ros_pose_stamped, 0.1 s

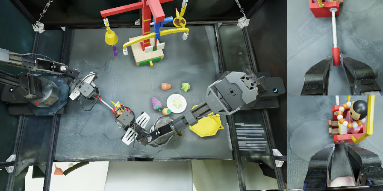R -138 80 31, 46 54 -71, 76 -65 0, 17. L -16 224 35, -31 -46 -83, -77 63 -6, 13. Camera -257 -3 828, 29 0 -96, -2 -100 0
right_pose: {position: {x: -0.1379, y: 0.0804, z: 0.0310}, orientation: {x: -0.841, y: -0.386, z: -0.345, w: 0.160}}
right_gripper: {position: 0.0173}
left_pose: {position: {x: -0.0158, y: 0.2236, z: 0.0352}, orientation: {x: 0.402, y: -0.869, z: 0.148, w: 0.247}}
left_gripper: {position: 0.0128}

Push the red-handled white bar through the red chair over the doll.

right_pose: {position: {x: -0.1399, y: 0.0801, z: 0.0320}, orientation: {x: -0.840, y: -0.387, z: -0.345, w: 0.160}}
right_gripper: {position: 0.0166}
left_pose: {position: {x: -0.0216, y: 0.2189, z: 0.0353}, orientation: {x: 0.402, y: -0.870, z: 0.146, w: 0.247}}
left_gripper: {position: 0.0000}
